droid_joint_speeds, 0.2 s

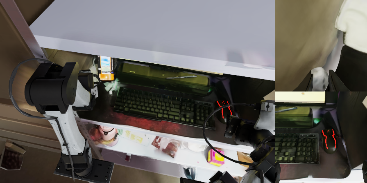R joints -41 28 42 -55 -34 -26, 191 -272 231, 85 1 -53, 1 -100 0, 98. L joints 13 104 27 39 -19 -1, 360 370 17, 66 48 -58, 48 -86 -18, 18. Camera -119 7 718, 58 11 -80, 20 -98 1

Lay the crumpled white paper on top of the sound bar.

[0.00, 0.00, 0.00, 0.00, 0.00, 0.00, 0.00, -0.05, -0.16, -0.03, -0.10, -0.03, -0.03, 0.85]
